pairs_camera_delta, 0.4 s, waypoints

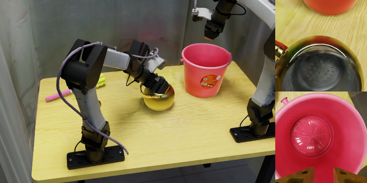R 285 -227 1229, -20 54 82, 35 -74 57, 17. L 81 -32 1251, 61 32 73, 59 43 -68, 89. Camera 852, 0 -79 -61

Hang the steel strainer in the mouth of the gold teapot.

R: position x=+0 y=+0 z=+0 rotation rx=-0.1 ry=-0.1 rz=-0.2 grip=+1 | L: position x=-2 y=-2 z=+2 rotation rx=-0.1 ry=-1.1 rz=-0.7 grip=-14
